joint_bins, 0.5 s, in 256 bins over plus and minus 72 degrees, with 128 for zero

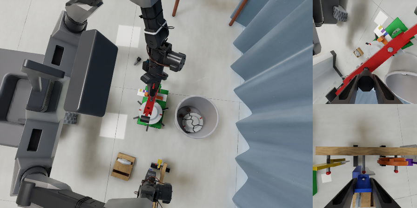R joints 0 126 -73 1 -3 7, 367 -342 197, 1 -4 -100, -12 -99 4, 28. L joints -28 102 -66 7 -24 -161, 324 75 395, -5 -67 -74, 68 52 -52, 26. Camera 365 -89 1080, -2 16 -99, 99 15 0

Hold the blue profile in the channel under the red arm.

136 109 149 123 150 134 0 128 128 128 128 128 128 0
